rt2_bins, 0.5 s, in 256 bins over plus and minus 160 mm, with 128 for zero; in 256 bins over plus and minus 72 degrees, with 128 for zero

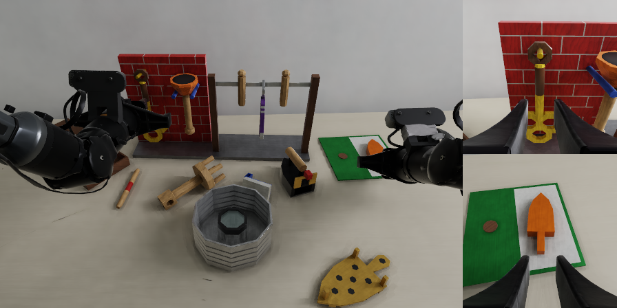R 471 -326 51, 77 -10 -64, -13 -99 0, 24. L 525 164 161, 98 -6 -19, -6 -100 -1, 23. Camera 5 -20 452, 78 1 -62, 0 -100 -2

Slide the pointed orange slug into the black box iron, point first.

0 151 125 109 129 128 128 194 128 128 128 128 128 128 193
